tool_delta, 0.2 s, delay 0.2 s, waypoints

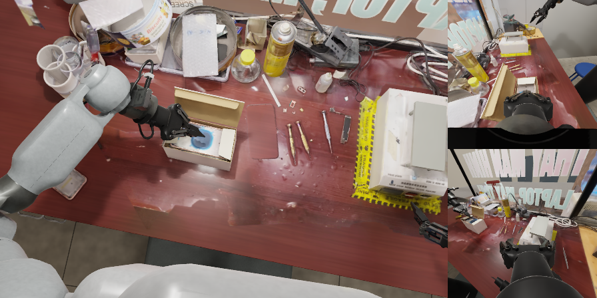R 456 865 115, -22 58 78, 97 1 26, 89. L -55 965 290, 69 71 -13, -21 3 -98, 0. Camera 1087, 0 97 26, 100 0 0

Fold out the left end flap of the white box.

L500502507498500498500
